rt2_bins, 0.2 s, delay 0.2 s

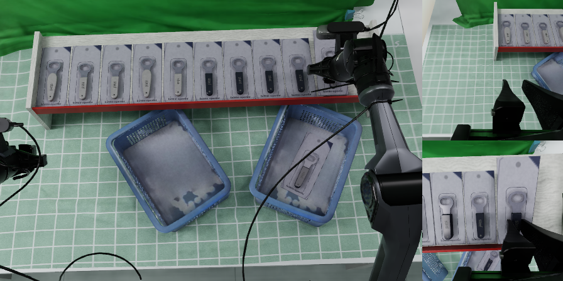R 519 -279 140, 32 -2 -95, 1 -100 3, 20. L 321 387 198, 55 -1 -83, 0 -100 1, 33. Camera 28 11 1024, 35 -1 -94, -2 -100 0

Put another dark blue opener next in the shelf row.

0 127 128 128 128 129 128 212 128 128 128 128 128 128 168
